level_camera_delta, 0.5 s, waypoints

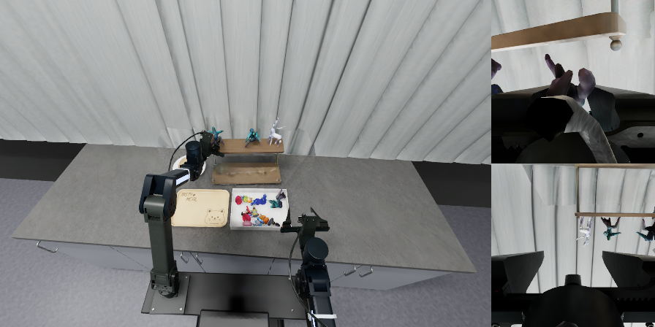R 209 710 347, -1 6 100, -100 1 -1, 84. L -151 693 715, 39 17 90, -90 -11 41, 31. Camera 987, 0 77 63, 100 0 0

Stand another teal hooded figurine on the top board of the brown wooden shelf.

R500500500 L501511516502498500469
